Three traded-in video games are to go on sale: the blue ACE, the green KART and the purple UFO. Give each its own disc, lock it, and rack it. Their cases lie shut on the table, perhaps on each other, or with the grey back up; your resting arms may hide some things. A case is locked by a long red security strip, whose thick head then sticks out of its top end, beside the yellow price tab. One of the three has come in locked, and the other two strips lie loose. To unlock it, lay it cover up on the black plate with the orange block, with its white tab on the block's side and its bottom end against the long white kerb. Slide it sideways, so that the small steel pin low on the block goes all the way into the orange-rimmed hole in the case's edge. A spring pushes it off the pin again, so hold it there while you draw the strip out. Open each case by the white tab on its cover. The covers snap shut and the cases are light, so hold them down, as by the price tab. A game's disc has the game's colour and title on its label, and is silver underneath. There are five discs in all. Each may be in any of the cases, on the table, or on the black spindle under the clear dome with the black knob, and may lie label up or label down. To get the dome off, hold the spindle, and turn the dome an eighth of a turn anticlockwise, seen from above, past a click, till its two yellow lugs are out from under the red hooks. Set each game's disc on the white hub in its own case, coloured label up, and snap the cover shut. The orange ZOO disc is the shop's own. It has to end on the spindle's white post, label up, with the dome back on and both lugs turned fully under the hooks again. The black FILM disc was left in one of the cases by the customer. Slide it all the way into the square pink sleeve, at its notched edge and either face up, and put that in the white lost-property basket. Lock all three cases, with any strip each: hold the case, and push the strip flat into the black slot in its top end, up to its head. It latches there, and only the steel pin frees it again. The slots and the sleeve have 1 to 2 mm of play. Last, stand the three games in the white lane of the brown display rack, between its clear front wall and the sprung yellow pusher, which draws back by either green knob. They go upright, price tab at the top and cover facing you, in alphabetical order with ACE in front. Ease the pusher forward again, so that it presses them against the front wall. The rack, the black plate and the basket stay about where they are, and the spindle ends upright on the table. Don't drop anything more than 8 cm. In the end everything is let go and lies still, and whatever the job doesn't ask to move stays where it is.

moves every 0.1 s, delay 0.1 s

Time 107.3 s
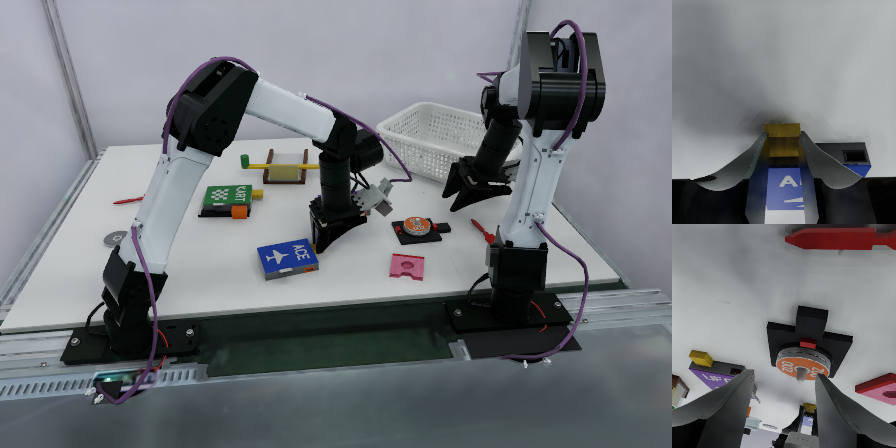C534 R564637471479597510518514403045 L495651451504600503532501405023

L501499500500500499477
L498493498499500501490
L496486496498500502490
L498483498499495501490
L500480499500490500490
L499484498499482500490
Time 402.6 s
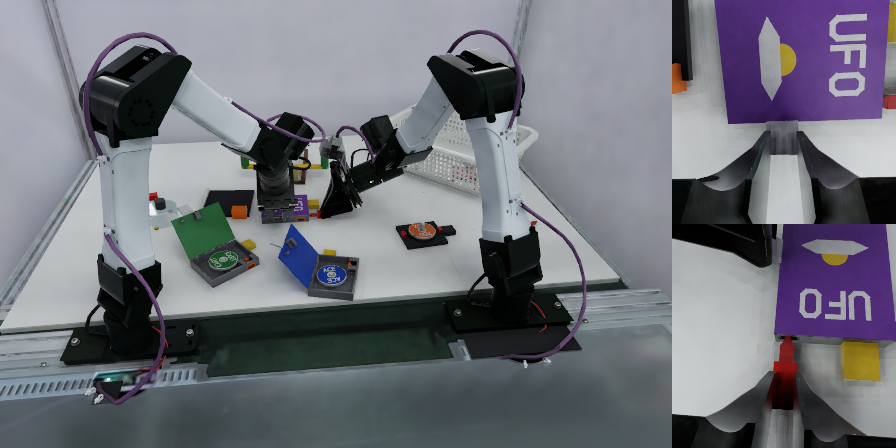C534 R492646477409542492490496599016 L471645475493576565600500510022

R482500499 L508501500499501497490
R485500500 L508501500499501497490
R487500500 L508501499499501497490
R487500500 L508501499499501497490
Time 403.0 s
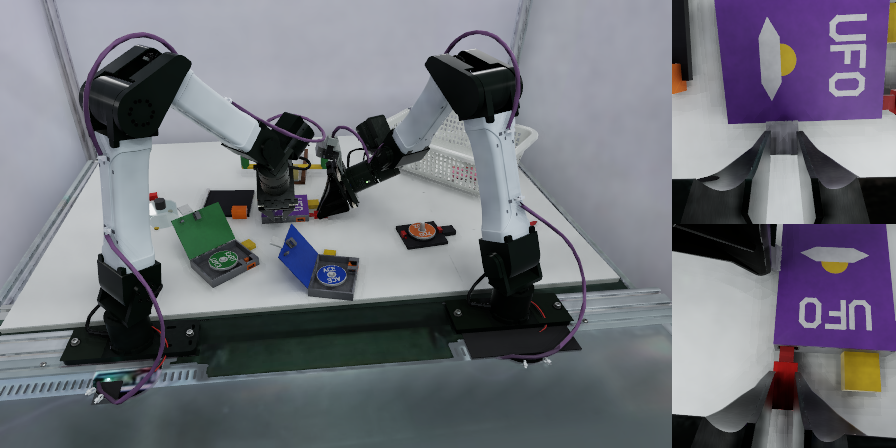C534 R490646477410542493490496599016 L471645475493576565600500510022

R487500500 L508501500499501497490
R487500500 L508501500499501497490
R487500500 L508501499499501497490
R490500500 L508501499499501497490
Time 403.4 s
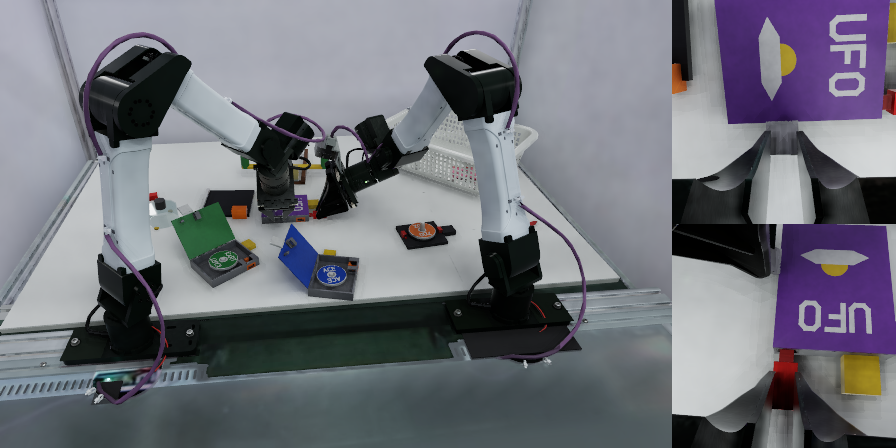C534 R489646477410542492490497599016 L471645475493576565600500510022

R496500501 L508501499499501497490
L509501499499501497490
L509501499499501497490
L509501499499501497490
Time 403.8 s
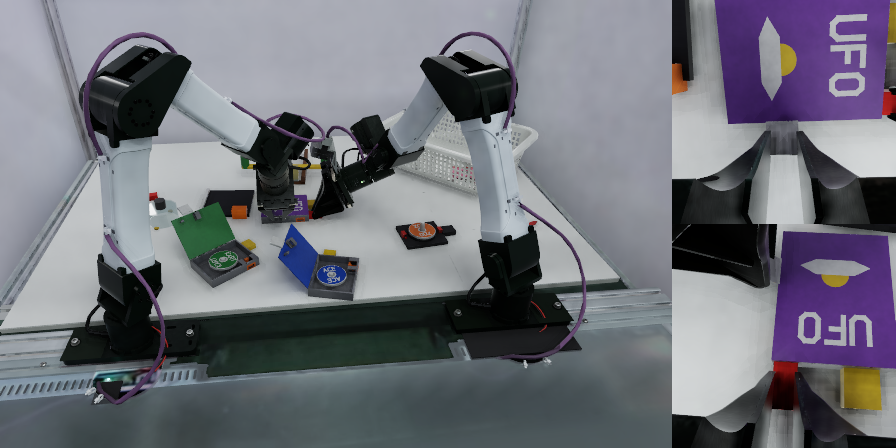C534 R487646477409542492489497599016 L470645475493576564599500510022

L509501499499501497490
L509501499499501497490
R502500502 L507501499
R505499503 L505501499499500499490
R508499503500500500490 L502501499499500500490
R509499503 L501502499499499501490
R509499504 L501501499
R510499503 L502501499
R509499502 L501501499
R508499502 L501501499
R508499501 L501501499
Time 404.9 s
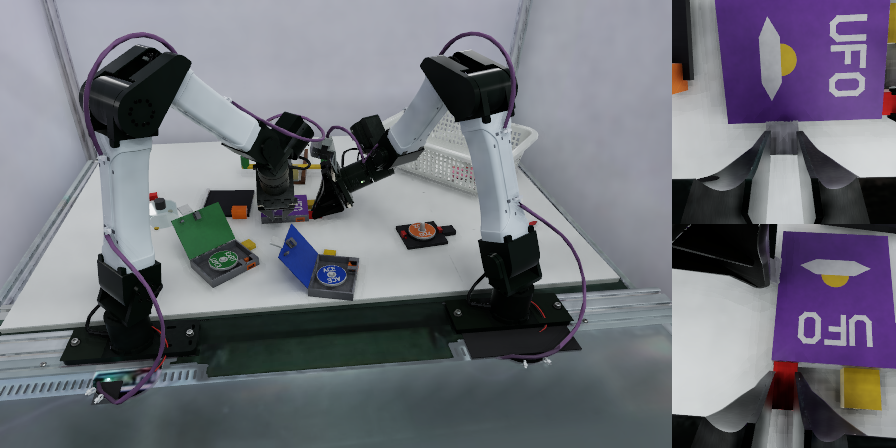C534 R487646477409542491489497599016 L470645475493576564599500511022

R508499501 L501501499
R507499501 L501501499
R506499501
R505499501
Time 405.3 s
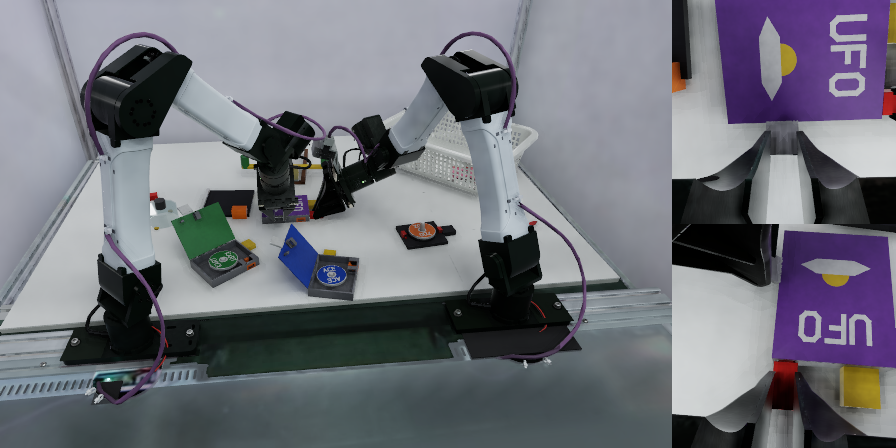C534 R488646477409541490488497599016 L471645475493577563599500511022

R504499501
R503499501 L498501500
R502499502 L497501500
R502499502 L497501500
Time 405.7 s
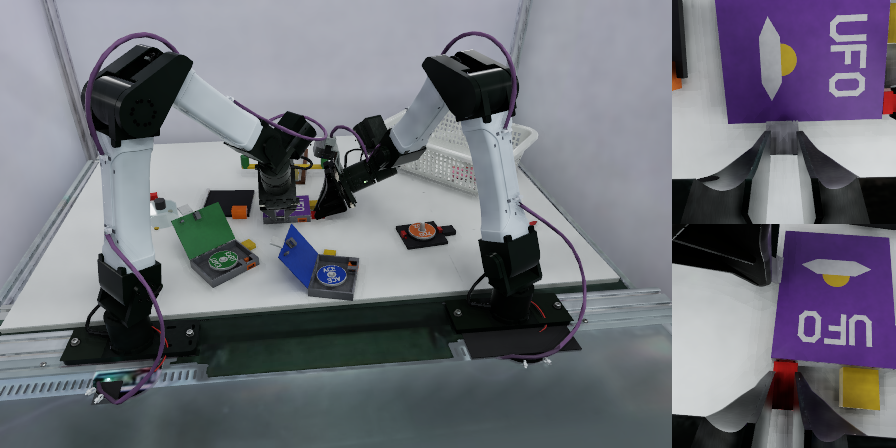C534 R488646477409541490488497599016 L472645474493577563599500510022

R502499502 L497501500
R502499502 L498501500
R502499502 L498501500
R501499502 L498501500
R501499502 L498502500
R501499502 L498502500
R501499502 L498501500
L498501500
L497502500
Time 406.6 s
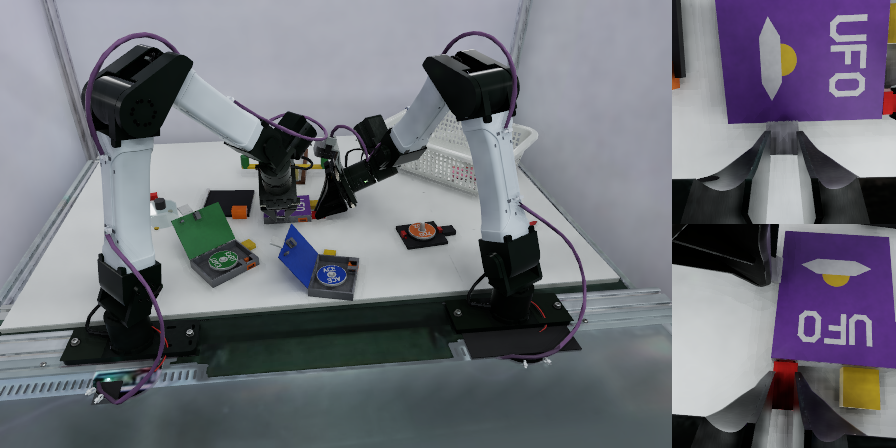C534 R489646477409541490488498599016 L472645474494577564599500510022

L497502500
R500500501 L499501499
R501500500500500500490 L501500499500500500490
R501500500500500500517 L500500499500501500525
R500500499500500500517 L500500499500501500525
R500500500500500500515 L500500499500501500523
R496499498 L502492503
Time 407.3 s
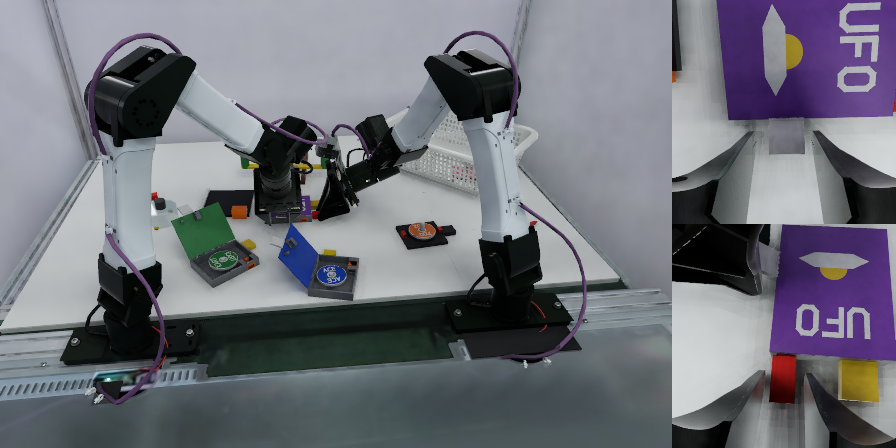C534 R490646477410542491490499599030 L471648473493579561599501511044

R494498497501498502500 L504485508504501498500
R494498497501497502500 L504485508504501498500
R494498497502497502500 L504485508504501498500
R495494496501498502500 L503481506503501499500
R496490496500498501500 L502477504
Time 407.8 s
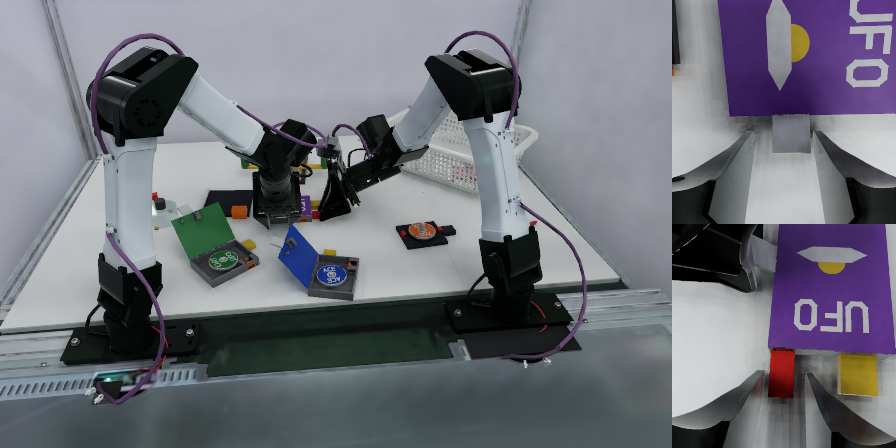C534 R491647478410543491490500600031 L471649472492579560599501511045

R498483497 L501470504
R498477496 L501466504
R501474494495500498500 L501465504
R505474493491502496500 L501466504
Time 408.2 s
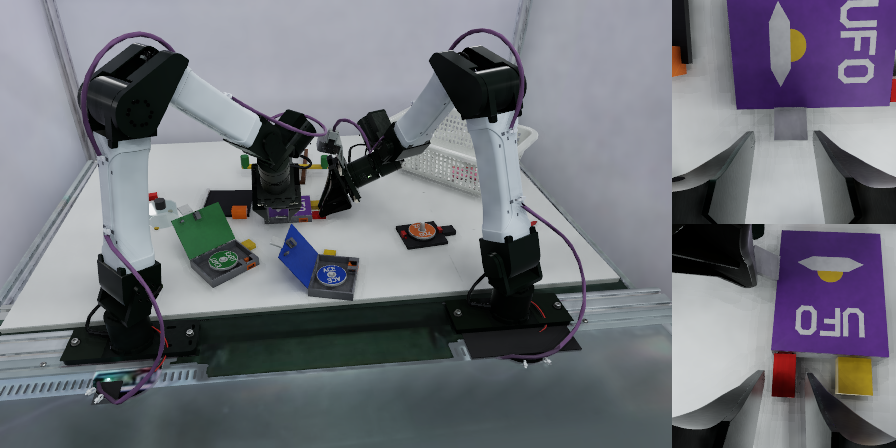C534 R491643477410543491490499600031 L471643472493579561599500511045

R508478490485505492506 L499465495499503501500
R511483488481508489506 L498462488496506502500
R510490485478510487507 L498457480494513502500
R509494484477511486500 L500454474492519502500
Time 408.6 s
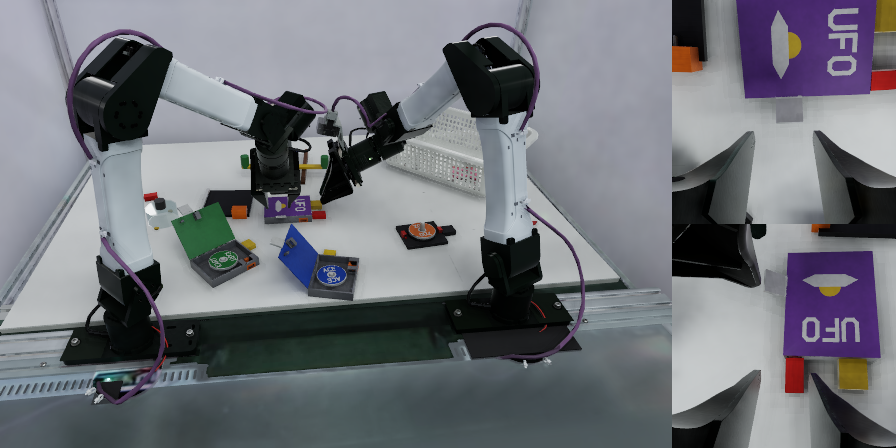C534 R492634476412546491494508599036 L471634472494580560600501509045

R506498486481509488500 L500466477493517502500
R504499486481510487500 L501470478493520502500
R504498486481511487500 L500473477492523501500
R505497486479513485507 L501472476492527500500
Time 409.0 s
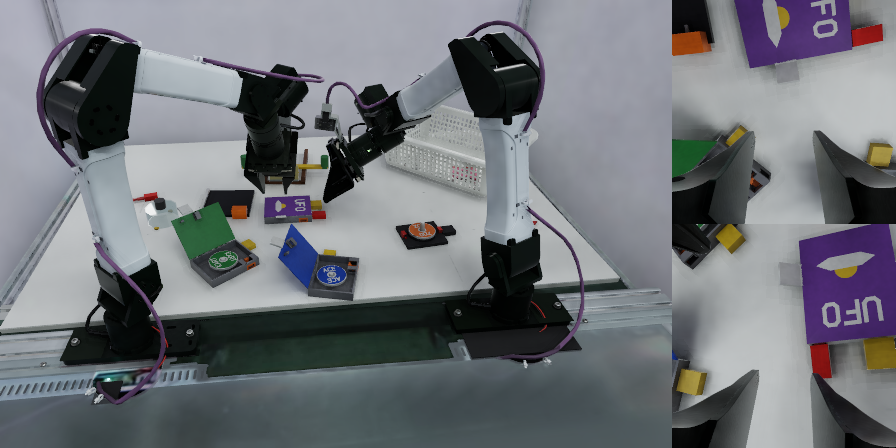C534 R494633473416553490504526597038 L471624466503583555600501493045

R506495487479514485507 L501468477493529498500
R506496487479515484505 L501471478495529497500
R506498486479515483500 L500476478495530497500
R506500485479516483500 L500480477496531497500
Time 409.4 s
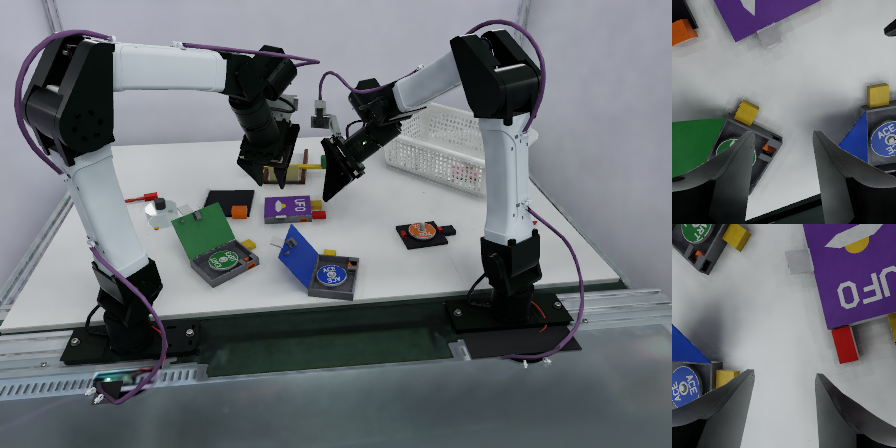C534 R495631470422561489519541589045 L472616459517587546595498469045

R505500484480516482500 L501481478497531496500
R506503484480517482500 L503481479499532494500
R506503485480517481500 L504481479500532493500
R506504485481518481500 L504483480501532492500
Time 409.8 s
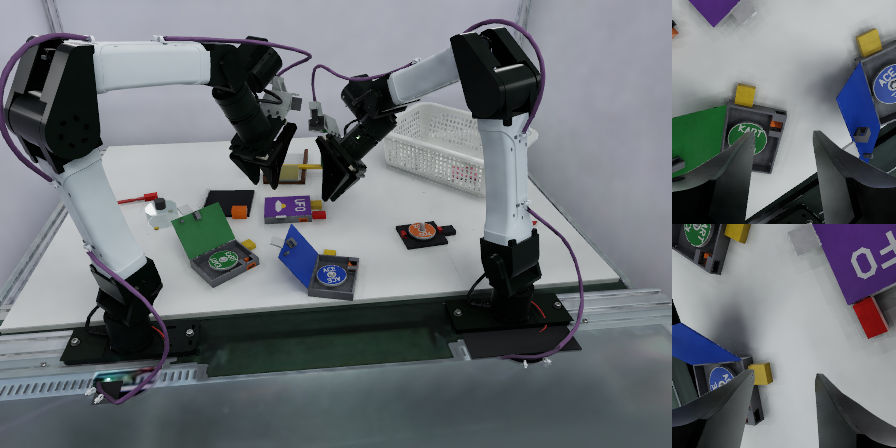C534 R495630466430570488538551577045 L471613453531588536583493445045

R506506486481518481500 L504485479501532491500
R506510485482518480500 L504488479502532490500
R506511484482519479500 L504491477502532490500
R506513485482519478500 L505495476503531489500
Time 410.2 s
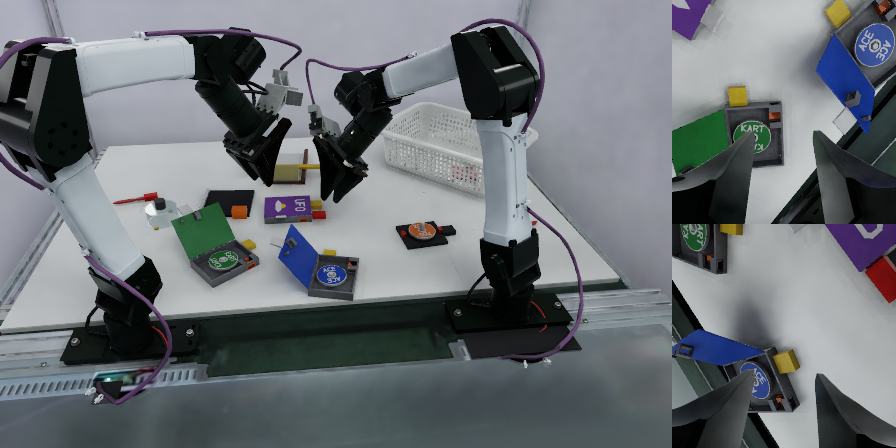C534 R496628462438578488556554563045 L471608448546585526565488425045

R506515485483520478500 L505497475503531488500
R507518485483520477500 L506498475504531487500
R508518484484520477500 L507497476506531486500
R507518485485521476500 L508499476507530485500
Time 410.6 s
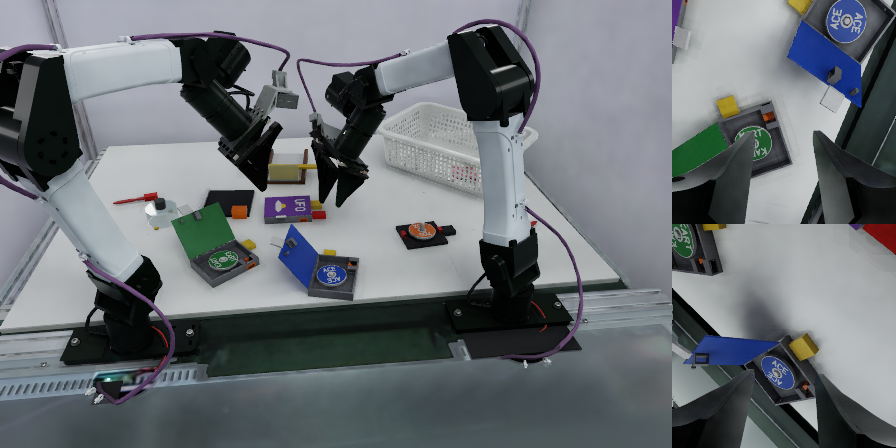C534 R497629458449585486573551545045 L471608442559580515543485411045

R507518485486521476500 L509500477508529483500
R507518485488521476500 L510501478509528482500
R507519485489521475500 L511502479510528481500
R507520485490522475500 L514504482512527480500
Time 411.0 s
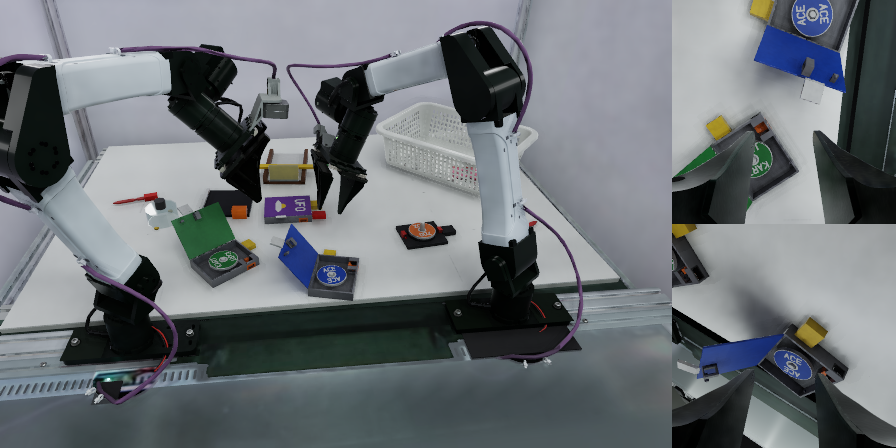C534 R497631454462591485588541526045 L471609436570572504519487403045

R507521485491522475500 L516505484514526478500
R508523485492522475500 L519512486514523479500
R508524486493521475500 L521515488513519480500
R507521490495516480500 L519509493511514483500
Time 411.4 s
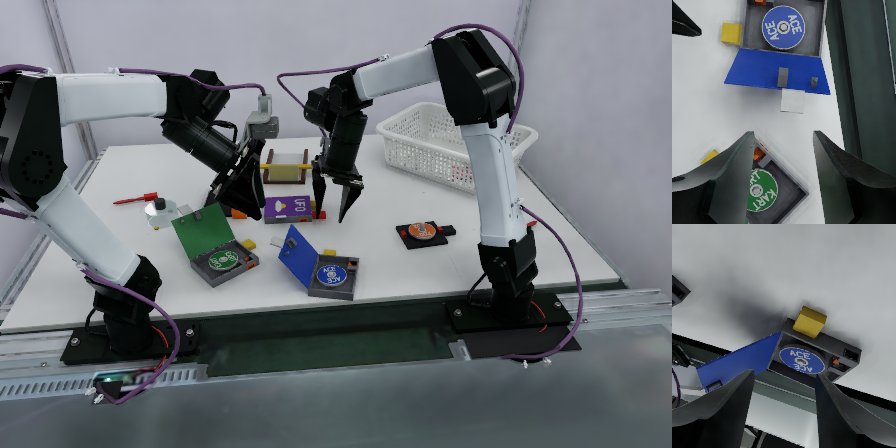C534 R497634450476596484597525507045 L473615430579561494498493400045

R507521491496513483500 L517507497508510487500
R507520492497510485500 L516504498506508489500
R507520492497509486500 L515507495503507491500
R507521491497507486500 L513508493501506493500
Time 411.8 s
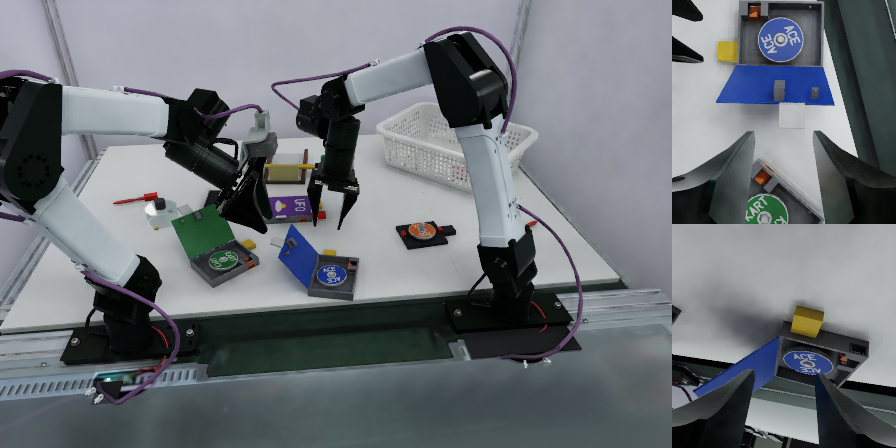C534 R497636448484597484599516495045 L476620429583556492491499400045

R508519493497505488500 L511505494501505494500
R509520494497504489500 L510502495500504494500
R509521494497504490500 L508500495499504495500
R509522493497503489500 L507499494498504495500
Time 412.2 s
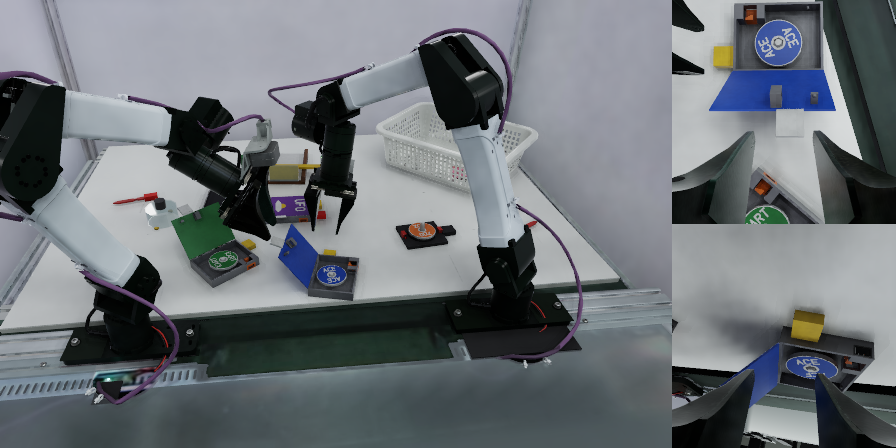C534 R496638447487598485599512491045 L477622428583555491489502401045

R510524491497503489500 L507499493498504495500
R510525491497502489500 L507500492498504496500
R511523492497502490500 L507500493498504496500
R511522493497501491500 L506500493497504496500
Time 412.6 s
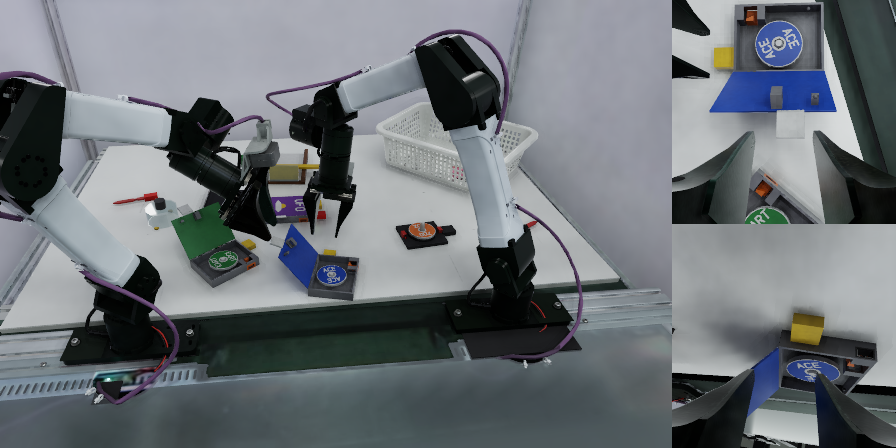C534 R496639447489598484599509489045 L477622428584554491488502401045

R511521494497501491500 L506499494498503496500
R511520494497501491500 L506499494498503496500
R511520494497501491500 L505499494497503496500
R511519494497501492500 L505499494498503496500
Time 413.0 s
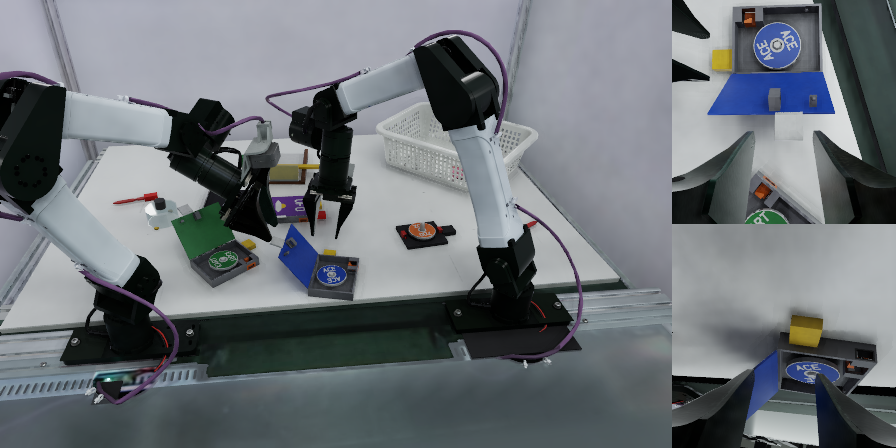C534 R496640446490598484599508488045 L478622428584554490488502401045

R510516494497500493500 L504499496498502497500
R507510495498500495500 L502500497
R503503498
hold
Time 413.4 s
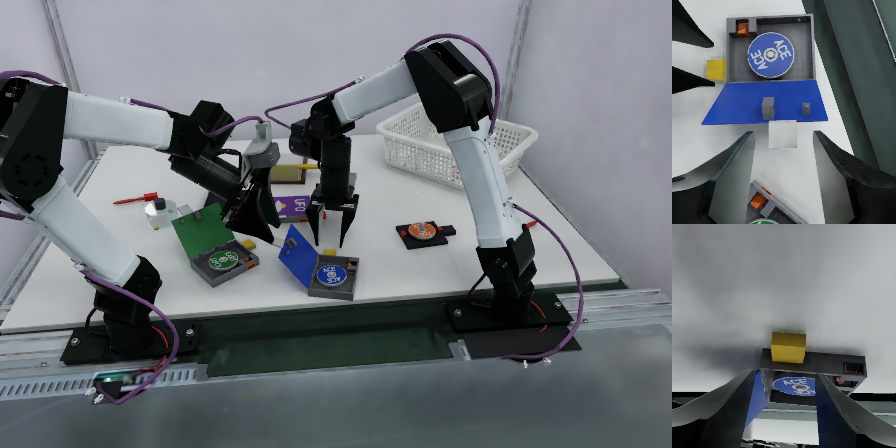C534 R499645445496598482599502487045 L479622426585551488485501401045

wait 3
R500504501 L500505501
R500508501 L501509502
R499511501501500500500 L501511502501500500500
R499511501 L502509503
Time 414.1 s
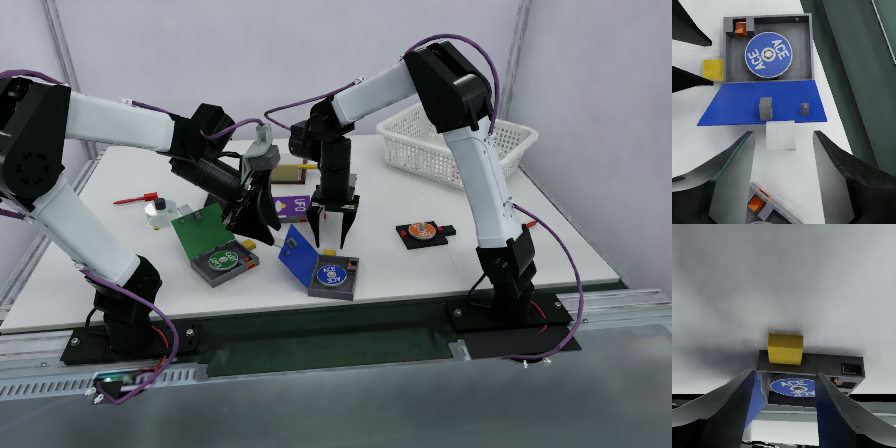C534 R499646445497598482599501487045 L479624426585551487485499401045

R498511502 L502507503
R498510502 L501506503
R498511501 L500507502
R499511501 L500508501500500500500
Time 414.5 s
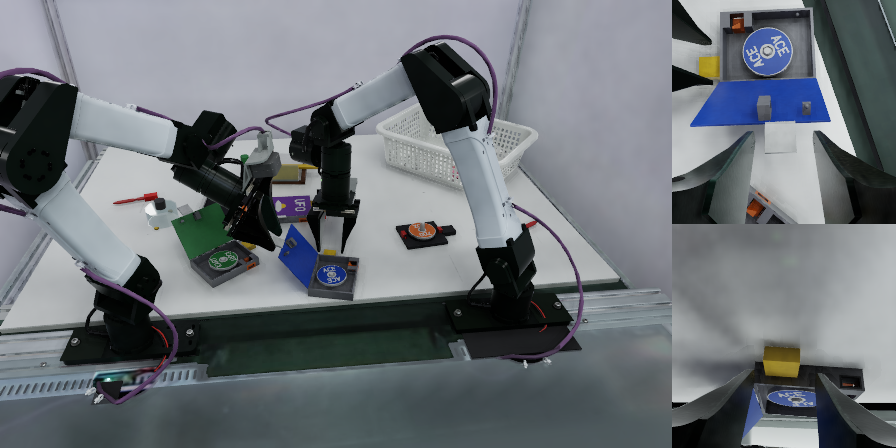C534 R499648445497598482599500487045 L479627426585551487485500401045

R499509501 L500505502
R498506501 L500502502
R498504502 L500500502
R498503502
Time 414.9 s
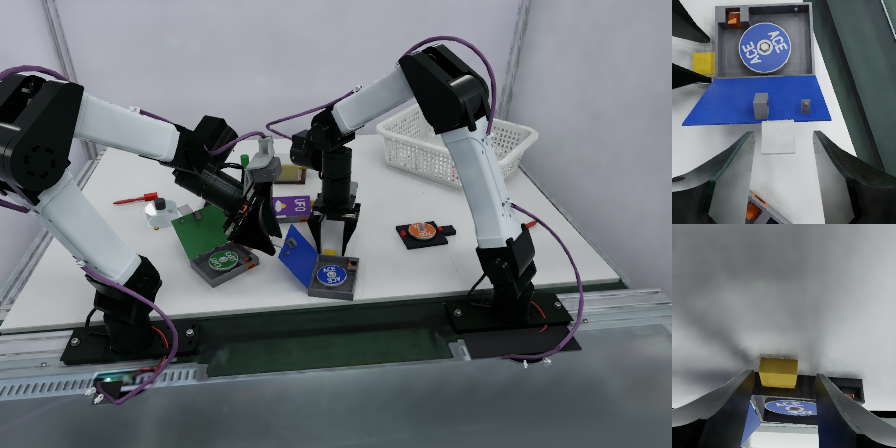C534 R500650444497598482599500487045 L479629426585551487485499401045

R498503501
R499503501
R499502501
hold
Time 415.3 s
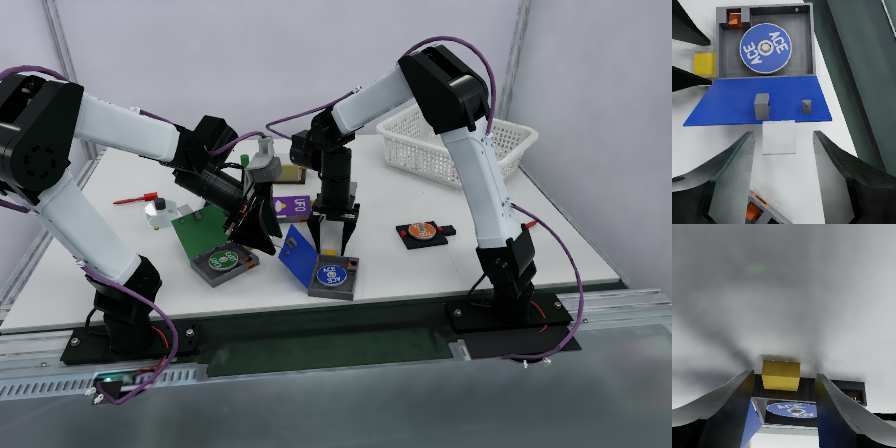C534 R499651445497598482599501487045 L479628426585551487485499401045

hold
hold
hold
R500500500499500500460 L500499501501500500460
R500500500499500500460 L500499500501500500460
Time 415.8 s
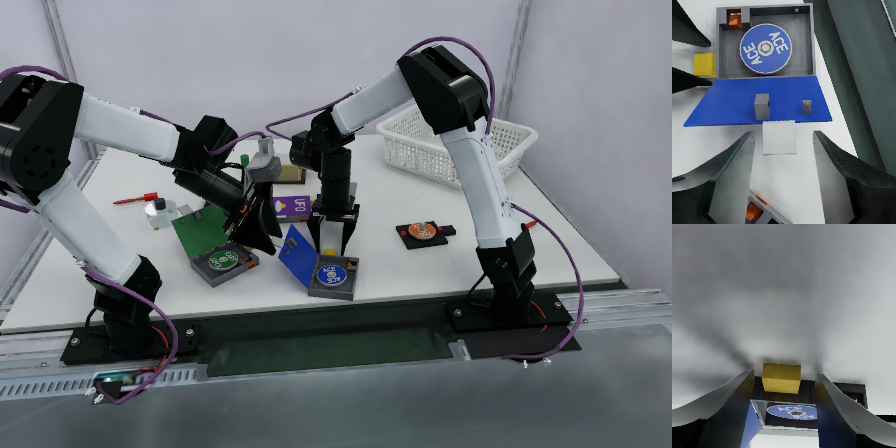C534 R499651445497598482599501487038 L479628426585551487485499401038

R500500500499500500468 L500499500501500500468
R500499500500500500477 L500499501501500500479
R499499500500500500477 L500499501501500500479
R499499501500500500477 L500499501501500500479
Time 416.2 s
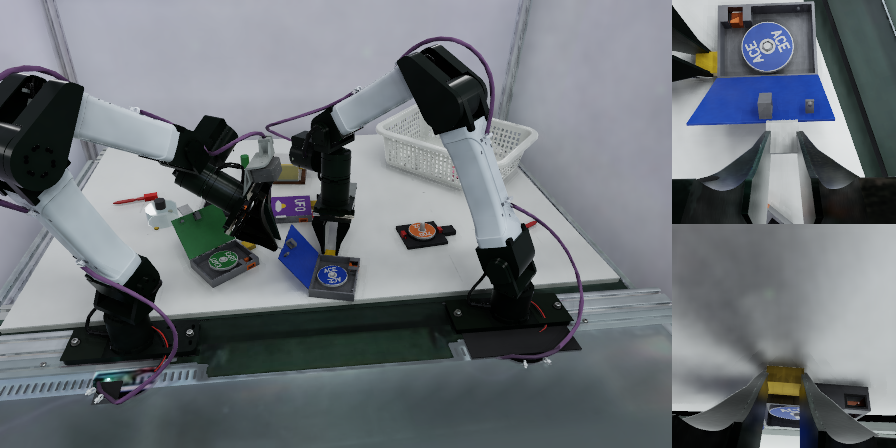C534 R499651445497598482599501487023 L479628426585551487485499401022

R499499501 L503496501500498503505
L506493501499496505500
L514488502500496506500
R499499502 L521482503501496507500
R498499502 L527480503502497506500
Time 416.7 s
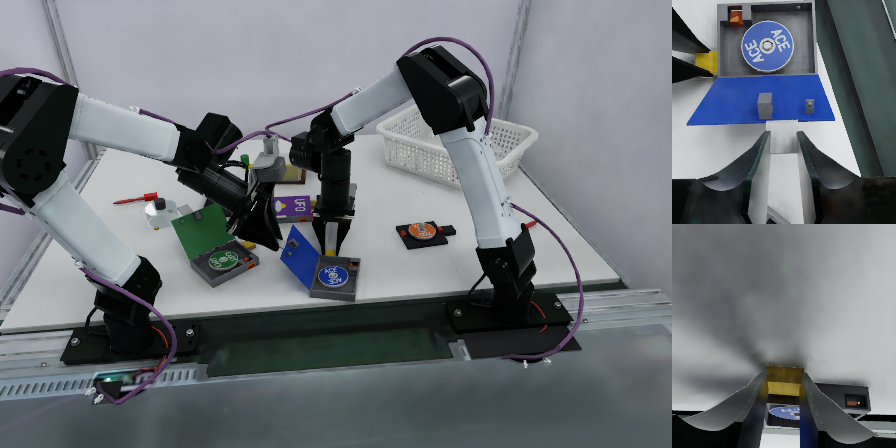C534 R500651444498598481599500488023 L481628425583554488486499401022

R497499503 L531478504502497505500
R495499503 L535480503503498503500
R495499504 L539482503503498502500
R495499503 L541486503504499502500
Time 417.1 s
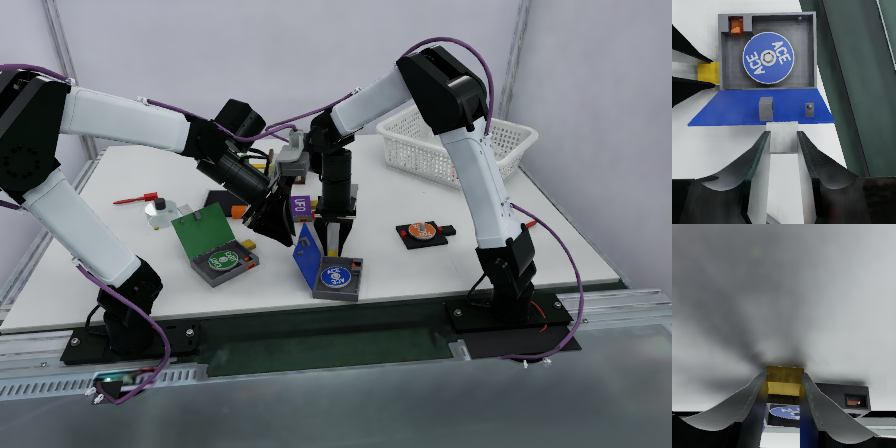C534 R500651444499598481599498488023 L487625424578561489488498401022

R495499504 L542489503504499502500
R495499503 L542495503504499502500
R495499503 L540499503503499502500
R495499503 L539504503503498502500
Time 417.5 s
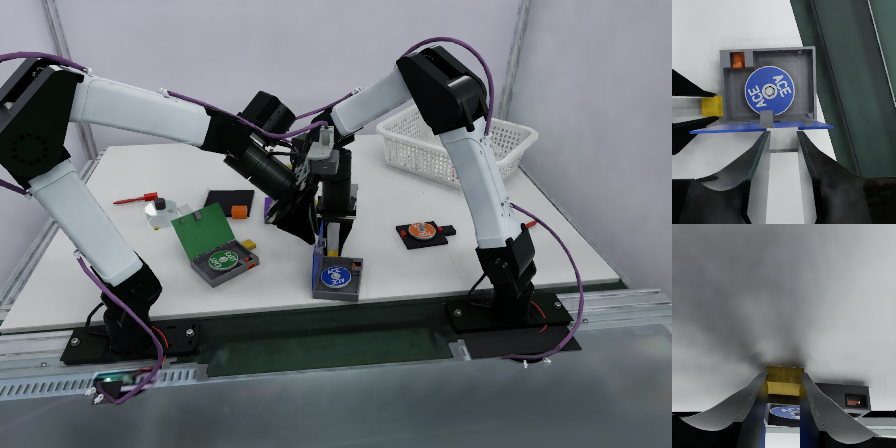C534 R500651444500598481599498488024 L497623423576565489486499401022

R495499503 L537508503503498503500
R495499503 L536512503503498504500
R495499503 L534515503503497504500
R496499502 L531519503503497504500
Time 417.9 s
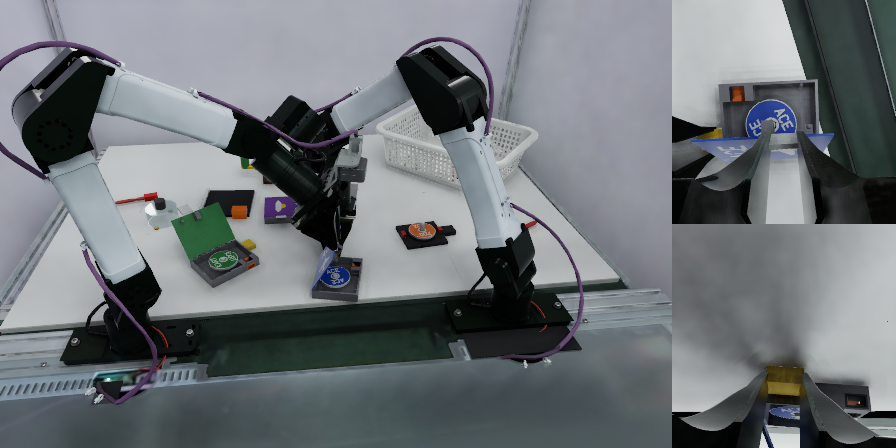C534 R500651444499598481599499488024 L507626421573568488485499401022

R498499502 L529521503503497504500
L526523501503498505500
L524525501503498505500
L518518502502498504500
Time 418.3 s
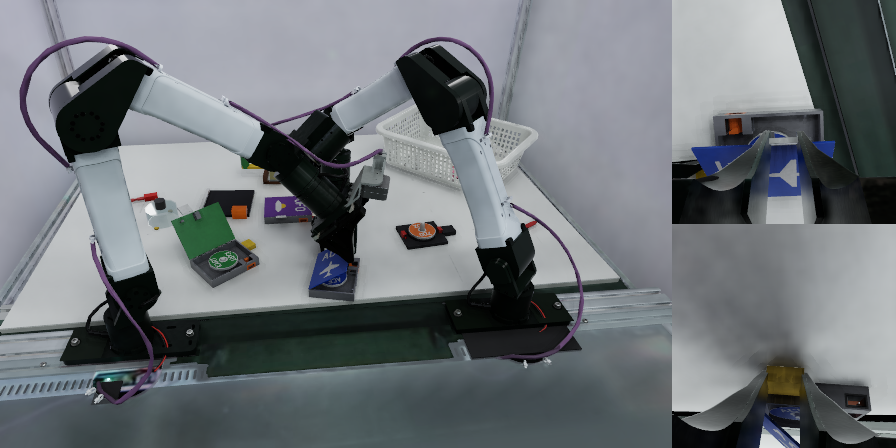C534 R499651445497598482599501487024 L513633421569571489484500401022

L514518502502498504500
R502499499 L512518501503498504500
R502499499 L511519501503498504500
R502499499 L510518501503498504500
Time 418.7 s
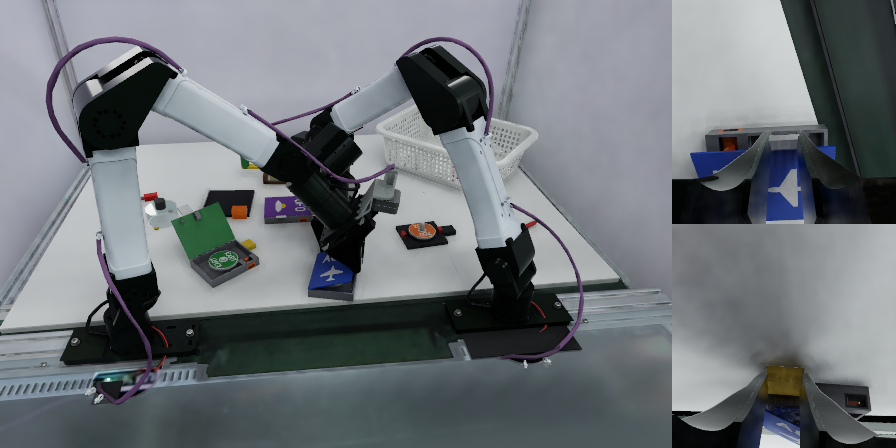C534 R499651445497598482599501487024 L516639421567574489485500401022

R502499499 L507516501502498503500
R502499499 L506514501502499503500
R502500499 L504514501502499503500
R502499498 L504514501502499504500
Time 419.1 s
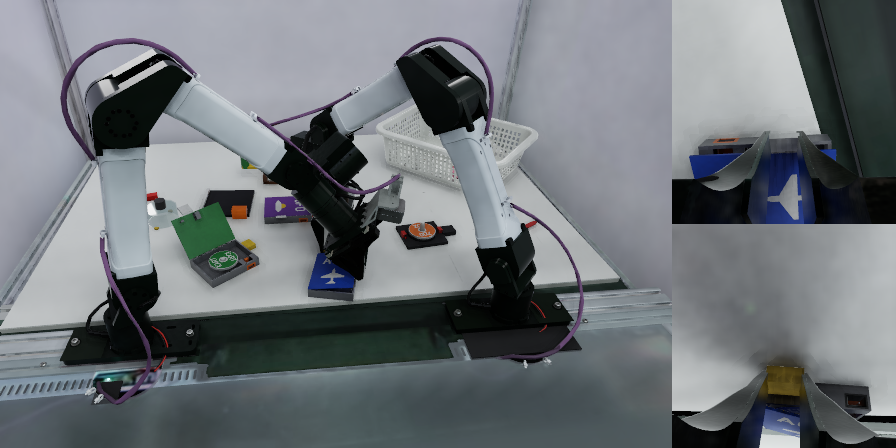C534 R499651445497598482599501487024 L517642420565575490485500401022

R502500499 L503515501502499504500
R502500499 L503516501502499504500
R502500499 L502513501502499504500
R502500498 L502510500502499503500
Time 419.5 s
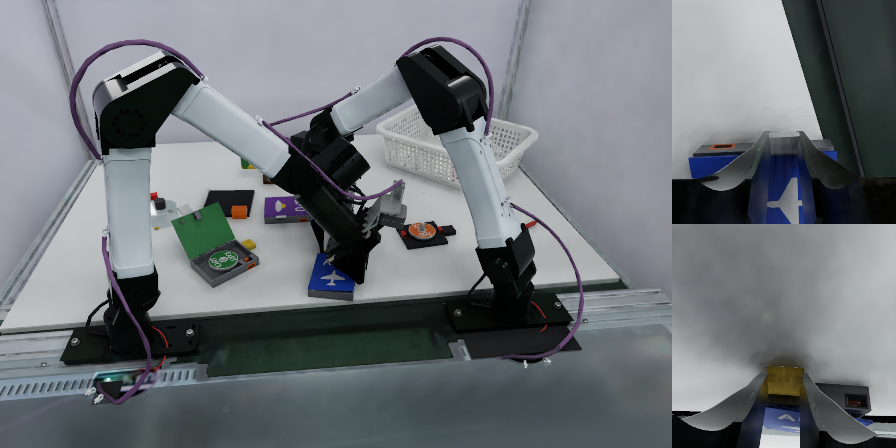C534 R499651445497598482599501487024 L517645420564576490485499401022

R502500499 L501508500502499503500
R502500499 L501508500502499503500
R502500499 L501507501502499503500
R502500498 L501507500502499503500
R502500499 L501506500502499503500
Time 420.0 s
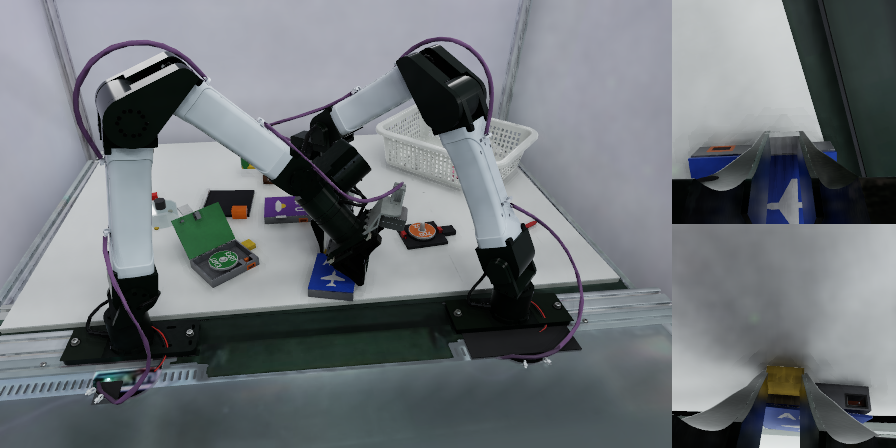C534 R499651445497598482599501487024 L518646420564577490485500401022

R502500499 L501504501
R502500499 L501503501
R502500499 L500503500
L500503500
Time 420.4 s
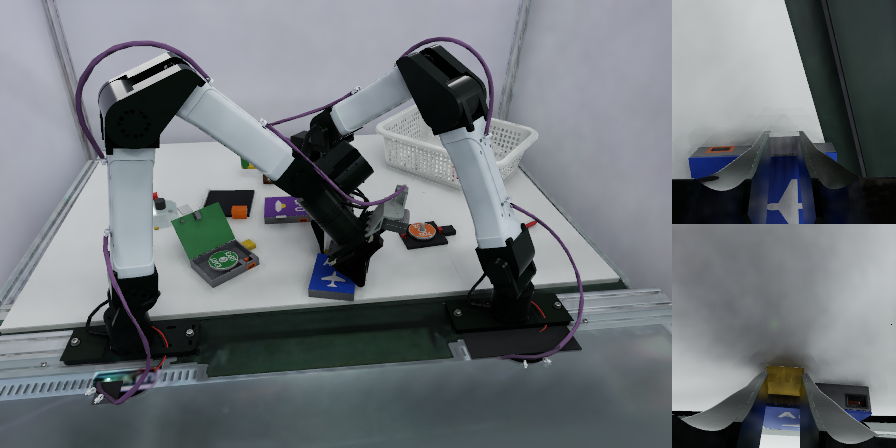C534 R499651445497598482599501488024 L518646421563577492486501401022

L500503500
L500503500
L500503500
L500503500
L500503500
L500503500
L500503500
R500500499500500500522 L500503500500500500525
R500500499500500500522 L500503500500500500525
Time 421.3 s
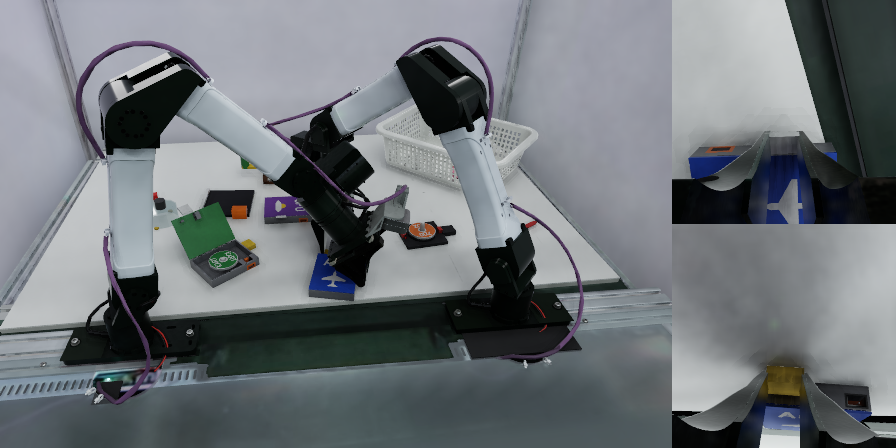C534 R499651445497598482599501488024 L518646420562578492486501401024

R500500499500500500521 L500502501500500500519
L500496503
L500495504
L500495504
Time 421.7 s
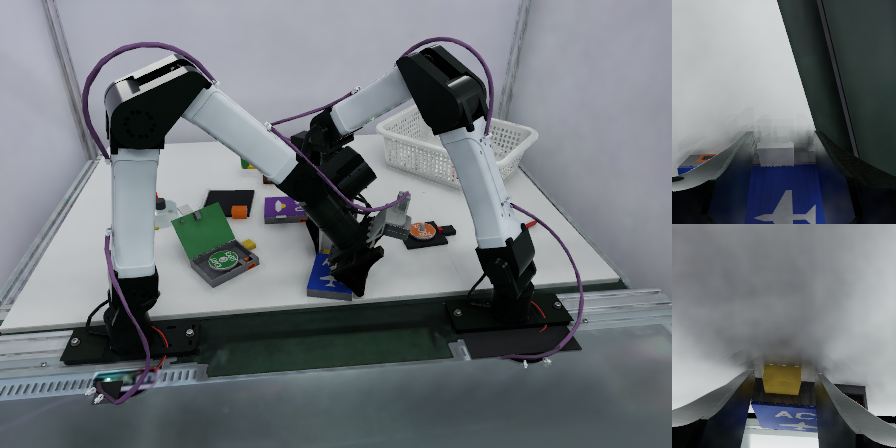C534 R499651445497598482599501488044 L518648419561579491485500401046

L500495504
R502495498 L497490502500499500500
R504490497499500499500 L495485500500500501500
R504482498 L495475499
R504475497 L495467499
R500474500 L502456502501500495500
R497476502501500502500 L507450504503500489500
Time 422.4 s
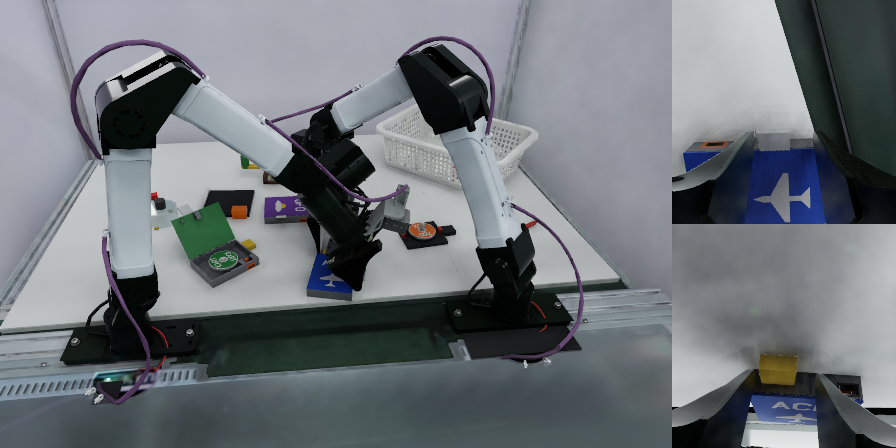C534 R499649444498598482599500488044 L517643419561579491485500401046

R498484501 L506461503503500490500
R507484498500497500500 L502459501502500490500
R515480496499493499500 L499457499501500491500
R516478496499492499500 L497459498501500492500
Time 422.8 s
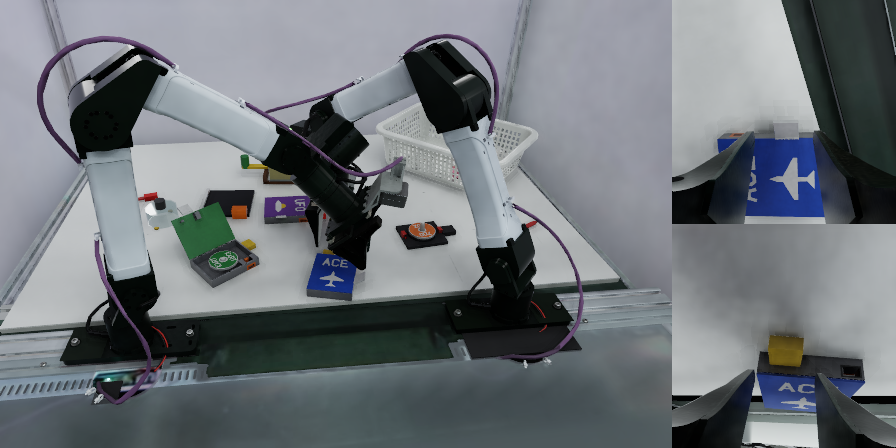C534 R499645445497598482599501488044 L518632420568573494486506401046

R520477496501488501500 L497454497501501491494
R523478497502485502500 L498451496500501491494
R526478498503482502500 L499448496500501491500
R532483494502480501500 L495446499501500492500
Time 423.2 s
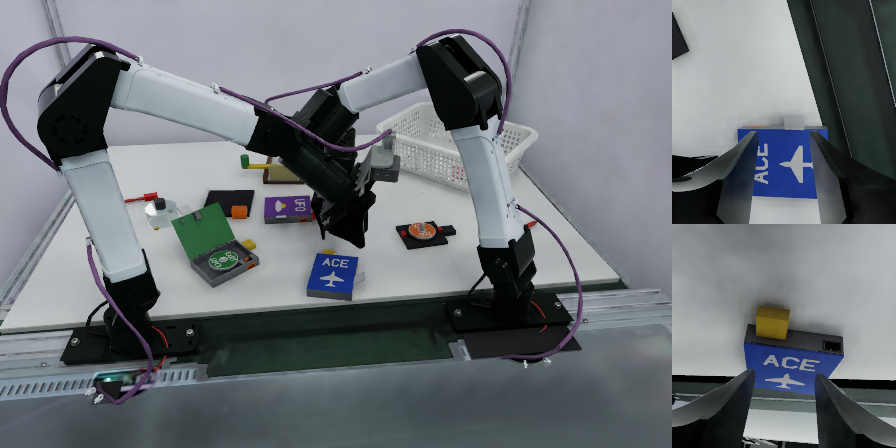C534 R502639444496599484600504498044 L517620421574567497487511401040

R535488491501479499500 L490447502502499493500
R535493489500479499500 L487454503502499495500
R532494489500479499500 L478464509503497499500
R530494489501479499500 L471473515504495502500
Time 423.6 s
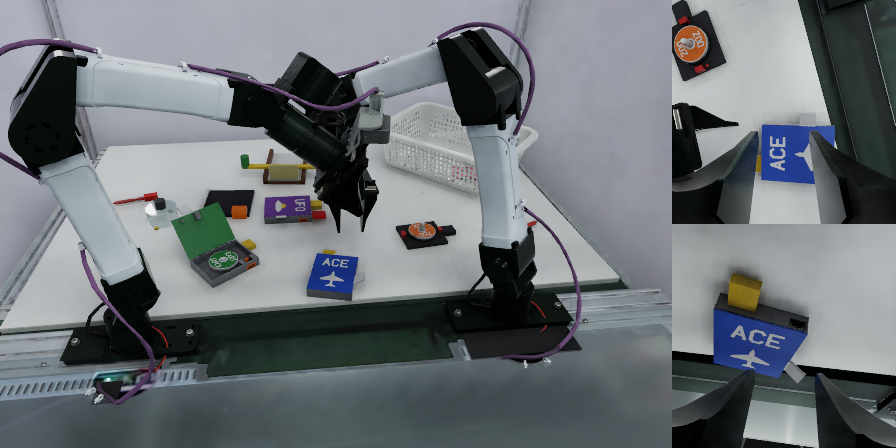C534 R509634443496599487599506515044 L516605423579561502490516402040

R527495489501479499500 L466479518505494504500
R525496488501479499500 L462484521506492506500
R523497488500479499500 L460486523507492507500
R521498487500478499500 L458489524507491508500
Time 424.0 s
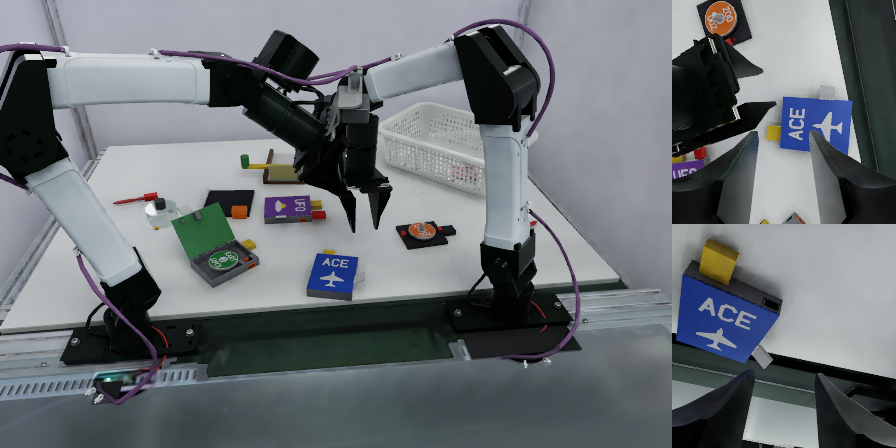C534 R515632441497599489595506532044 L506599429577563510496521402040

R517499489500483499500 L468492518505494507500
R515500488500483499500 L468493517505494508500
R515500488500482499500 L467493519505494508500
R515500487500481499500 L461493523505492509500
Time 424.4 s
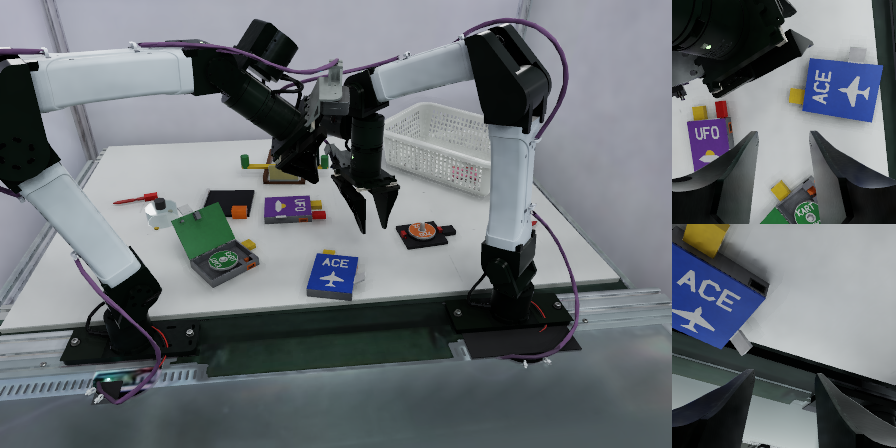C534 R518631439498600491589506545044 L496597436572567520502526403040

R513500489500485499500 L468492518504493507500
R511501489500484499500 L468492517504494507500
R511501489500483499500 L467493518504494508500
R511502487500481499500 L461493522505493510500
